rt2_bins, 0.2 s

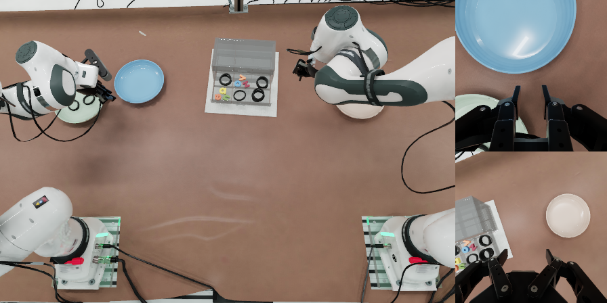R 491 -245 169, 15 -8 -99, -43 -90 1, 88. L 509 484 87, 18 -21 -96, -80 -59 -2, 28. Camera -44 20 1046, 32 3 -95, 0 -100 -3

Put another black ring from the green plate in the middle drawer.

0 128 128 128 128 128 128 0 128 151 124 128 128 123 174
